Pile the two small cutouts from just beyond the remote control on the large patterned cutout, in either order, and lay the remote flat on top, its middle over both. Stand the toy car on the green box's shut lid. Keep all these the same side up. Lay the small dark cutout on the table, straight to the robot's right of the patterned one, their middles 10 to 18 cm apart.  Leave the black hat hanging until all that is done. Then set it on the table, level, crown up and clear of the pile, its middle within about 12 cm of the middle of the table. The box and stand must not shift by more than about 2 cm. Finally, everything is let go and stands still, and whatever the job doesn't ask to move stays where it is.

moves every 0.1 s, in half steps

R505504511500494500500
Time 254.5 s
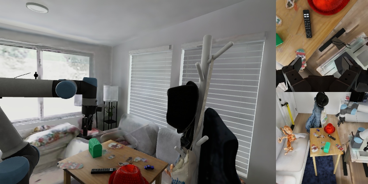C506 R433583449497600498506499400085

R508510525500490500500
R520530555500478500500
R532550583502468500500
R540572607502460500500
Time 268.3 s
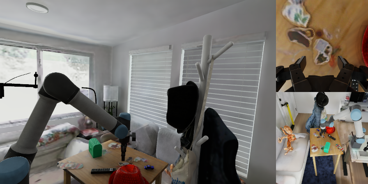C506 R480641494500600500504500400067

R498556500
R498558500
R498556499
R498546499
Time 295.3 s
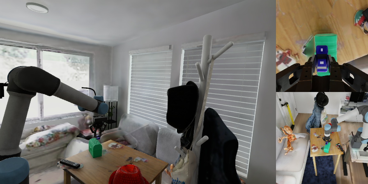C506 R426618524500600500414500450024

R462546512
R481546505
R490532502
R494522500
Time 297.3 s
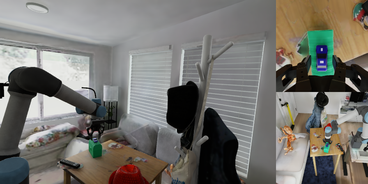C506 R422622524500600499413499450046

R567446481501456498500
R589460475501430498500
R600474472502414500500
R602488470502406500522
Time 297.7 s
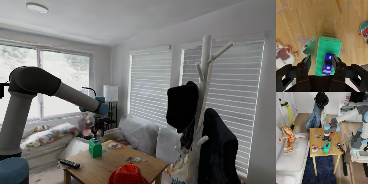C506 R431618522500600500428500430046

R600496470500406500522
R594506472500408500522
R590512473500410500522
R592518474500406500509
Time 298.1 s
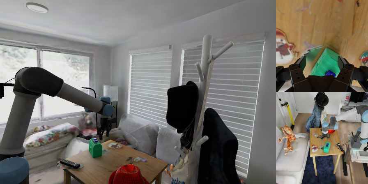C506 R442618518500600500460500408067

R596522473500402500500
R600526472502398500500
R602530472502396500500
R604534471502396500500
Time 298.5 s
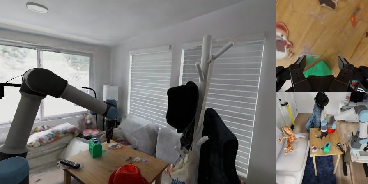C506 R453622515500600500502500400067

R606536471500394500500
R606538471500394500500
R606540471500394500500
R607544468500394500500
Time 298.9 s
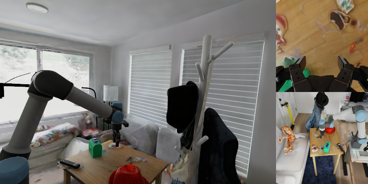C506 R465626512500600500545500411067

R609546468502394500500
R609550468502396500500
R609552468502398500500
R604552469500412500500
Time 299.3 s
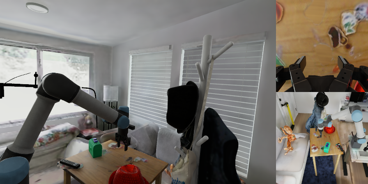C506 R478633508499600500579501438067

R600552470500426500500
R583544477500450500500
R567536481500470500500
R546524486500484500500
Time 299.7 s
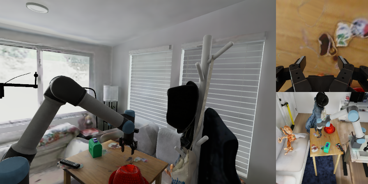C506 R487638505499600500591501459067

R530514490500492500500
R519506495
R512502497
R510500498
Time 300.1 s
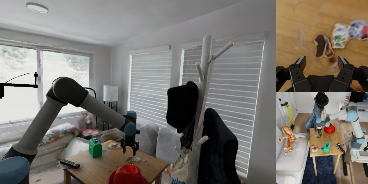C506 R490640505499600500592501462067

R508498498
R506498499
R504498499
hold
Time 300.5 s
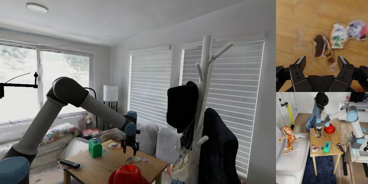C506 R490640505499600500592501462067

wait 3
R498510499500502498500
R498520499
R496542499
R494560500
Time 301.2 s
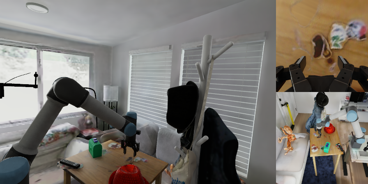C506 R491642504500600500592500461067

R494564500
R494562500
R494550501
R494540501
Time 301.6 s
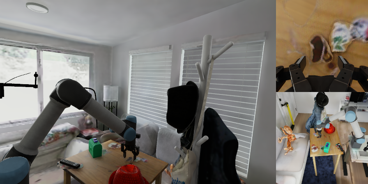C506 R491648504500600500592500461067

R494528501500500500494
R496518501500500500494
R496512499500500500489
R496508499500500500489
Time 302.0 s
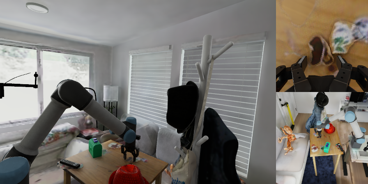C506 R491651504500600500592500460062

R498506499500500500489
R498504499500500500490
R498504499500500500493
R498504499500500500494
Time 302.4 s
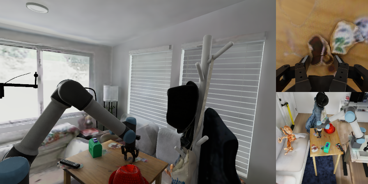C506 R491651504501600500592499460051

R498504499
R496502499
R496490499
R496478499
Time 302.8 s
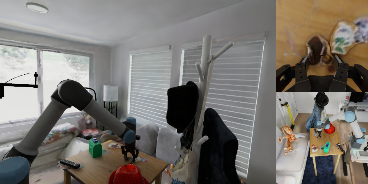C506 R491651504501600500592499460050

R496450499
R498424499
R500420500
R500422502
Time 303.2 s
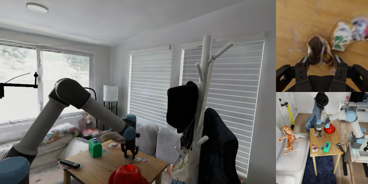C506 R490645504500600500592500460050

R500442502
R503458503
R503472503
R503480503
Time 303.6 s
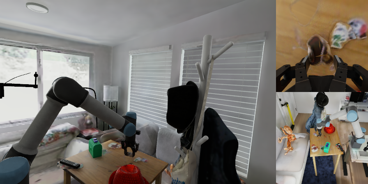C506 R490641504500600500592500460050

R503484503
R503486503
R502488501
R500492502
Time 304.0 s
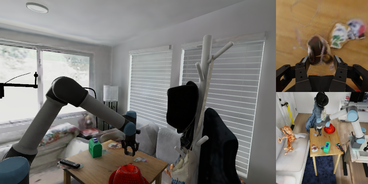C506 R491639504500600500592500460050

R500494502
hold
hold
hold
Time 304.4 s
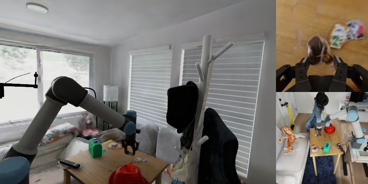C506 R491638504501600500592500460050

hold
hold
hold
hold
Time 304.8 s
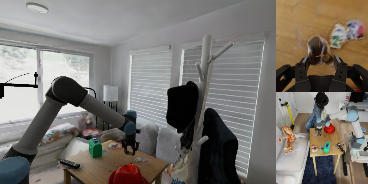C506 R491638504501600500592500460050

hold
hold
hold
hold
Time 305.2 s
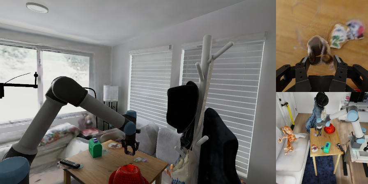C506 R491638504501600500592500460050

hold
hold
hold
hold
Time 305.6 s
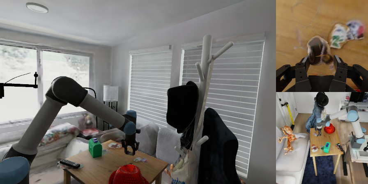C506 R491638504501600500592500460050

hold
hold
hold
hold
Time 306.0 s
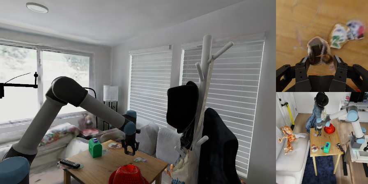C506 R491639504501600500592500460050

hold
hold
hold
hold
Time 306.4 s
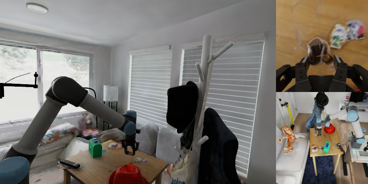C506 R491639504501600500592500460050

hold
hold
hold
hold
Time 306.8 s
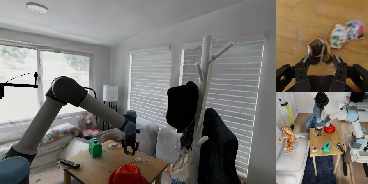C506 R491639504501600500592500460050

hold
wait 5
R495492495500506500500
R489484490500514500500
R471470474500534500500
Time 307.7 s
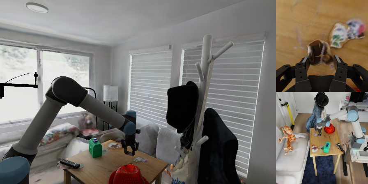C506 R490638504500600500591500458050

R457456461500552500500
R438450442500572500500
R426450428500586500500
R416456416500598500500
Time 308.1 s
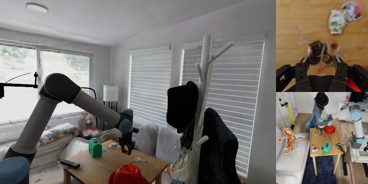C506 R483634498500600500577500436050

R409462410500602500500
R405470405500606500500
R403476403500608498500
R398484402500608498500
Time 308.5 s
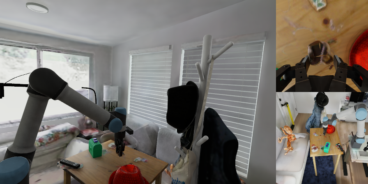C506 R471630487500600499542500409050

R396490401500608498500
R390498400500608498500
R386504401501608498500
R378512401501608498500
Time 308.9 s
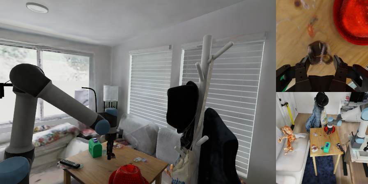C506 R458630476500600499499499400050

R371518401501608498500
R359530402500604500500
R348542405500600500500
R343556421500578500500
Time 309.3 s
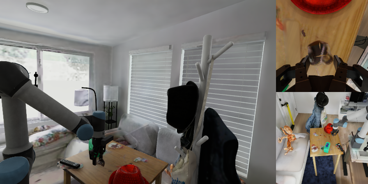C506 R441634464500600499457499410050

R343566437500556500500
R365572466501534498500
R386574490501518498500
R411568508501510498500
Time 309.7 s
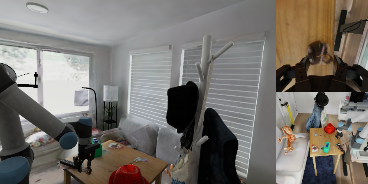C506 R424642459500600499441499419050

R430562518
R449550519
R462538520
R475526515
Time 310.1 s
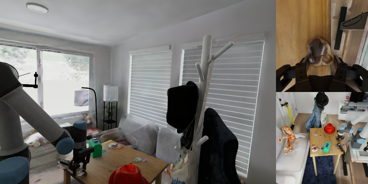C506 R417649461500600499440500420050

R484514510
R491508506
R497504503
hold
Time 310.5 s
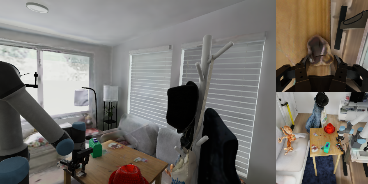C506 R416650462500600499440500420050

hold
hold
hold
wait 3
R500498500500500500513
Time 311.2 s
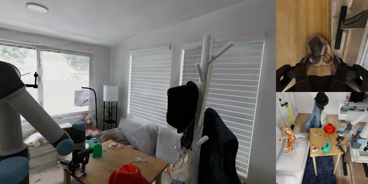C506 R416650462500600499440500420050

R500498500500500500513
R500494500500500500513
R500490500500500500513
R504470499
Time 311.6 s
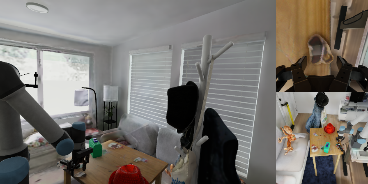C506 R415650462500600499440500420063

R510450498
R536414487500498498500
R559386474499498494500
R589362461495492481500
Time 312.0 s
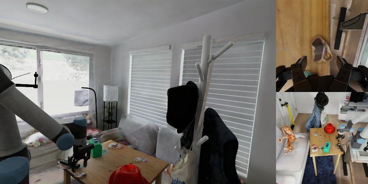C506 R419641460501600499440500420063

R609346449492488469500
R625338441487484456500
R632334437485480448500
R640332433483478442510
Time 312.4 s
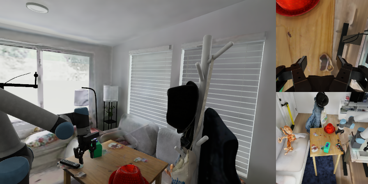C506 R433623454517598495446505416063

R644332432482478439510
R646334432481476435510
R647334431481476433510
R649336431480476431500
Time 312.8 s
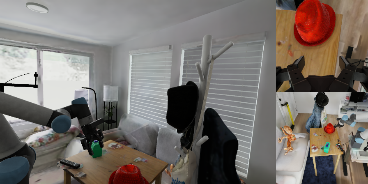C506 R450604446543590492457512410073

R651336428480476429500
R653338428479474427500
R655340427479474427500
R654342425477474425500
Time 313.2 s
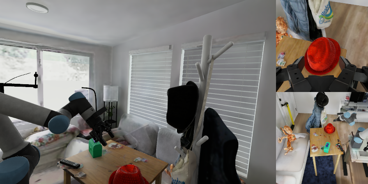C506 R469585438568573492472515405073

R654346425477474425500
R654350425477474425500
R654352425477474425500
R656356425477474425500
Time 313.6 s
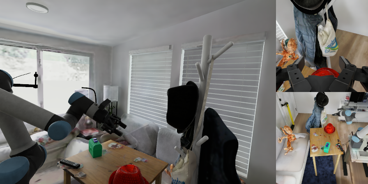C506 R487567430588548495488513402073

R660358424477474425500
R659366426477474427500
R657374427478476431500
R642396435481480443500
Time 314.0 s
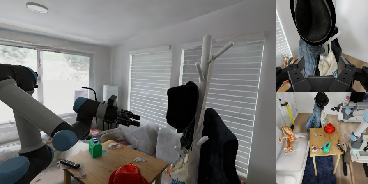C506 R507551422598520503502507400073

R630416442485486456500
R602442455491490471500
R580462465494494483500
R552478476496498491500
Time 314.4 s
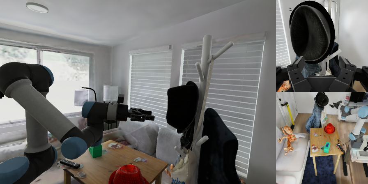C506 R520543417600506507507501400073

R531488484
R518492489
R511496493
R507496494
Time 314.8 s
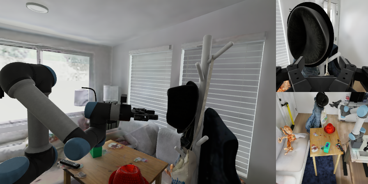C506 R523542415600505507507500400073

R503498495
hold
hold
hold
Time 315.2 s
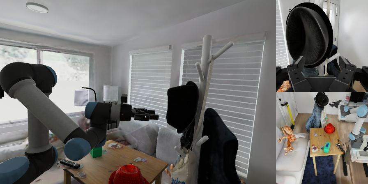C506 R523542415600504507507500400073

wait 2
R510492506500498502500
R519484510500498506500
R543476516499496511500
R565470520499496513500
R575476520499498511500
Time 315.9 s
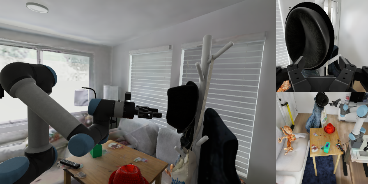C506 R527539416599508508508500400073

R581486516500498508500
R569496513
R559502512
R541504508499500502460
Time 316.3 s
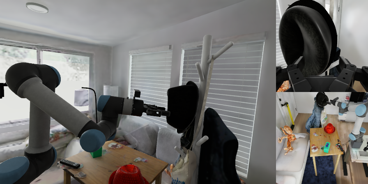C506 R536538417599510509509500400073

R527504508500500500460
R514504505500500500460
R507502504
R503502503500500500460
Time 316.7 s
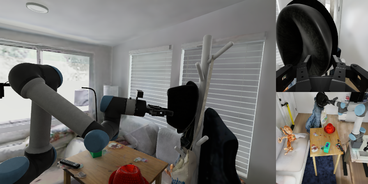C506 R538538417599510509509500400040

R503500503500500500460
R501500504500500500465
R501500504500500500466
R500500502500500500466
